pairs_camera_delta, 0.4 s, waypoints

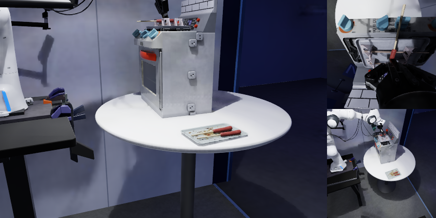R 12 -418 1197, 31 88 36, -28 -27 92, 12. Camera 367, 0 -96 -29

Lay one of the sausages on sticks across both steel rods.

position x=+4 y=-3 z=+11 rotation rx=+0.9 ry=-0.6 rz=-1.2 grip=+1
